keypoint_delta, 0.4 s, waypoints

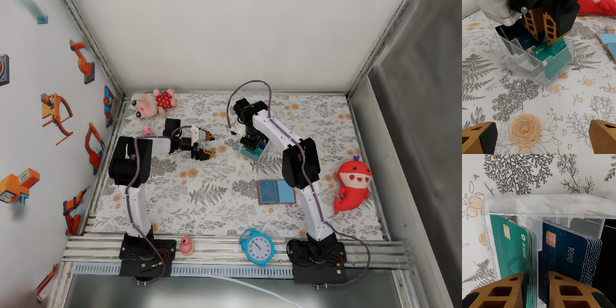R 82 885 534, 7 99 8, 53 -10 84, 13. L -91 882 530, 96 27 7, 8 -2 -100, 66. Camera 946, -1 87 48, 100 1 0

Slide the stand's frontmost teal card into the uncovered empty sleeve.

R500497495493501485502502500 L500500500500499495500500504
